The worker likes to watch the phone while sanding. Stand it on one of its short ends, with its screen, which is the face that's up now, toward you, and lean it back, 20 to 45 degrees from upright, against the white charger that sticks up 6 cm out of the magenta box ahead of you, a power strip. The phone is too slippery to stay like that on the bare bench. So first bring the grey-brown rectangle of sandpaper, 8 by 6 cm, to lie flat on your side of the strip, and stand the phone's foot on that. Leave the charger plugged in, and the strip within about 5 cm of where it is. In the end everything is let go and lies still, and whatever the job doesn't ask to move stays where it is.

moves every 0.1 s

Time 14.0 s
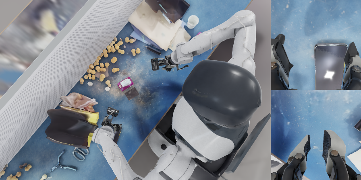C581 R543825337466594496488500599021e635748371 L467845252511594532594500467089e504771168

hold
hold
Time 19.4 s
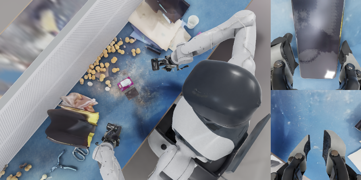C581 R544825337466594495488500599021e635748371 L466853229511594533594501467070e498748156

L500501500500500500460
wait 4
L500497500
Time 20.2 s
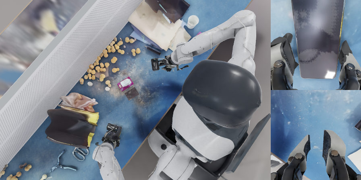C581 R544825337466594495488500599021e635748371 L467851228511594533594500467070e498746156

L499483502
L498486502
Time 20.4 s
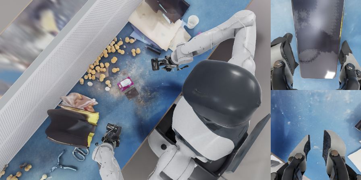C581 R544825337466594495488500599021e635748371 L467848228511594533594501467070e497744155

L498491501
L499495501
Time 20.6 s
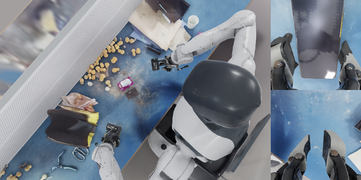C581 R544825337466594495488500599021e635748371 L467847228511594533594501467070e497742155

L499497502
L499498502
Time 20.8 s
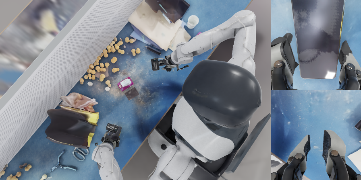C581 R544825337466594495488500599021e635748371 L467847228511594533594501467070e497742155

L499498501
L499498502
L499498502
L499499502
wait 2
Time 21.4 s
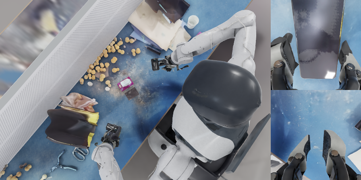C581 R544825337466594495488500599021e635748371 L466847229511594533594501467070e497742155

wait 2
L501498502499502500490
L503496503498505501490
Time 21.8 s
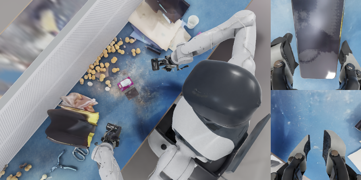C581 R544825337466594495488500599021e635748371 L466846229511594532594501465070e497743155

L505492508496510502490
L508490511493514502490
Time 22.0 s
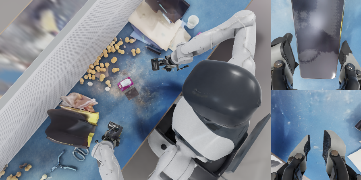C581 R544825337466594495488500599021e635748371 L468845230512596526590500457070e496744156

L510487518493518504490
L511486522493520505490
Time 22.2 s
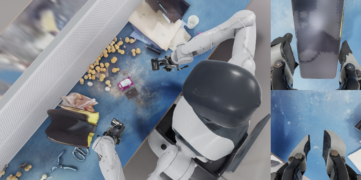C581 R544825337466594495488500599021e635748371 L470842233512598518584500445070e495747159

L512487525493521506490
L513489526493522507490e479500522
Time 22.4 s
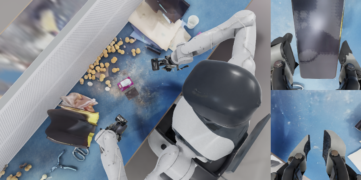C581 R544825337466594495488500599021e635748371 L472840237510599511574500433070e493749162

L513490526494522507490e473489526
L512490523493522508490
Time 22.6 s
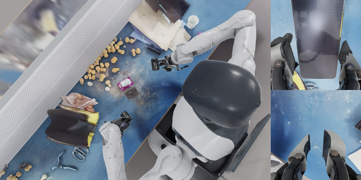C581 R544825337466594495488500599021e635748371 L475838242506600505563500422070e487747168

L510491523494522509490
L512492525495523509490
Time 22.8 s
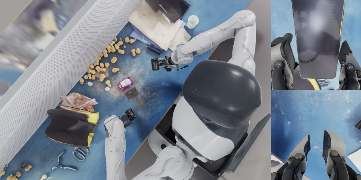C581 R544825337466594495488500599021e635748371 L477836247501600501550500414070e483746174

L511493523495523510490
L511493524496523510490
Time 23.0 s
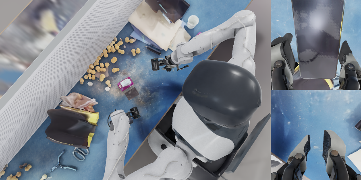C581 R544825337466594495488500599021e635748371 L480835252494600498536500407070e478743181

L510494524497523510490
L510495524497522511490
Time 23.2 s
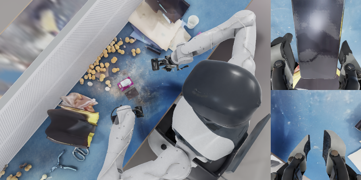C581 R544825337466594495488500599021e635748371 L482834257486599497520500402070e475741188

L510495524498522511490
L511495525499523511490e489486539
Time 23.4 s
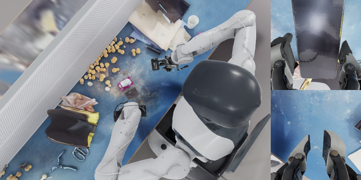C581 R544825337466594495488500599021e635748371 L484833262478597500504501400070e473740196

L510496524500523511490
L510496525500522511490
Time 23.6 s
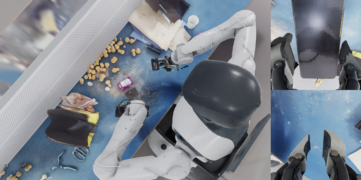C581 R544825337466594495488500599021e635748371 L485832268470595504488501401070e471737203

L510497525501522510490e496488535
L509497526502523510490
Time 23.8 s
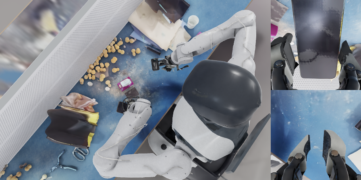C581 R544825337466594495488500599021e635748371 L487831273465593511472501404070e471735210

L508498524503522510490
L509499525504521510490
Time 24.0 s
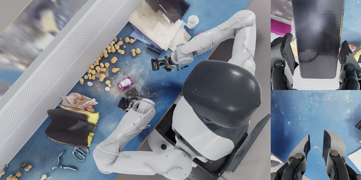C581 R544825337466594495488500599021e635748371 L489831279460590520458501409070e471734215

L508499524504521510490e502487528
L507499525505522509490e503482530
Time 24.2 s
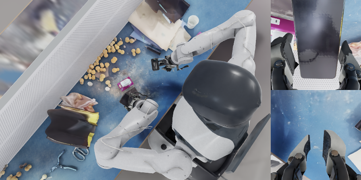C581 R544825337466594495488500599021e635748371 L491830285458586529444501417070e471732220

L504499526506523509490
L503500525506522509490
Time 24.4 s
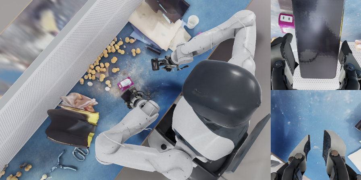C581 R544825337466594495488500599021e635748371 L492830290459582541431501428070e472729225

L501502526506520508490
L500503527506519507490e510479533
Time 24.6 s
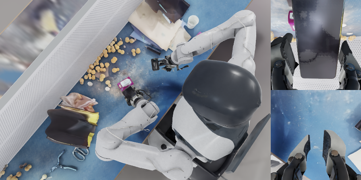C581 R544825337466594495488500599021e635748371 L493831296462578550421502438070e473726230

L495504528504512505490e512482534
L490504528502507504490
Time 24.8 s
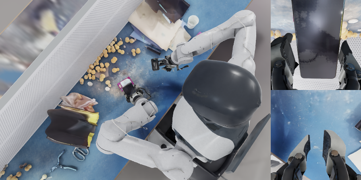C581 R544825337466594495488500599021e635748371 L492831302464576555417501445069e476723237

L492503522501503502490
L495502513
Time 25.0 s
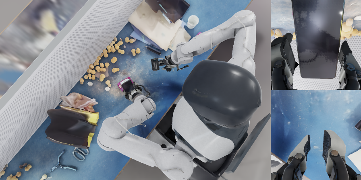C581 R544825337466594495488500599021e635748371 L491832306464575555416500446069e477723239

L498501506
L499500503e503497506
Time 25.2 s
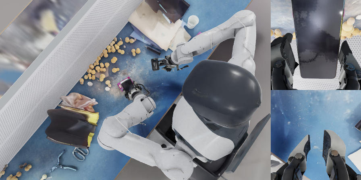C581 R544825337466594495488500599021e635748371 L491832307464575556416500446069e477722240

Le503497505
L498499501
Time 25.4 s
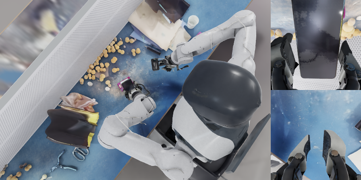C581 R544825337466594495488500599021e635748371 L491832307464575556416500446069e478722241

L498499500
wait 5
L499502501
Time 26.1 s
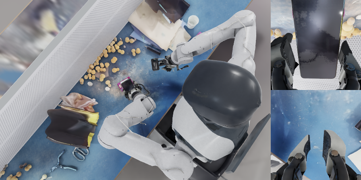C581 R544825337466594495488500599021e635748371 L490832307464575556416500446069e478722241

L499503502
L499505502
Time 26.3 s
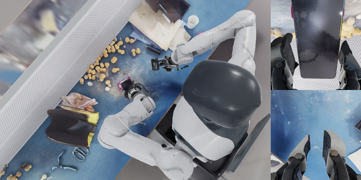C581 R544825337466594495488500599021e635748371 L490833307464575556416500446069e478722241

L500506502
L500506502e504500508
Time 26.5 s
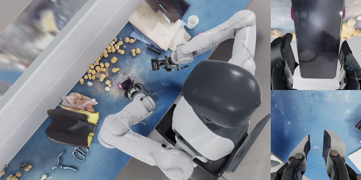C581 R544825337466594495488500599021e635748371 L490834308464575556416500446069e478722242

L500505501e505499509
L499503501
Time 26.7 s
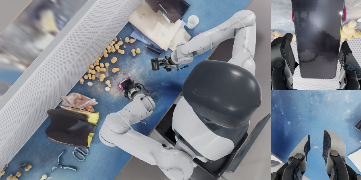C581 R544825337466594495488500599021e635748371 L490835308464575556416500446069e479722244

L499502501
L500503500
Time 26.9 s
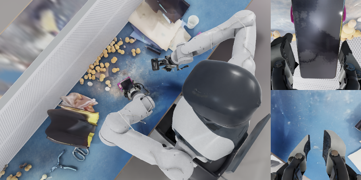C581 R544825337466594495488500599021e635748371 L489835308464575556416500446069e479722244

L501504499
L501504499
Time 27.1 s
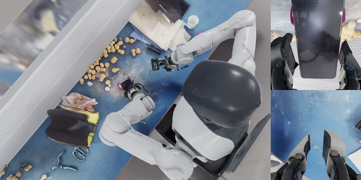C581 R544825337466594495488500599021e635748371 L489835308464575556416500446069e479723244

L501502500
hold
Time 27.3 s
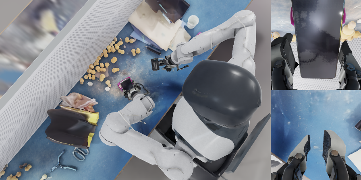C581 R544825337466594495488500599021e635748371 L489836308464575556416500446069e479723244

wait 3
L501502500
L501503500
L501503500500500500524
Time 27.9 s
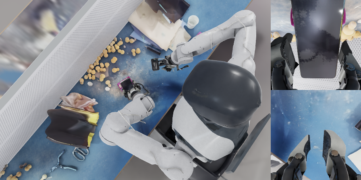C581 R544825337466594495488500599021e635748371 L489836308464574556416500446070e479723244

L501502499500500500524
L501502499500500500520
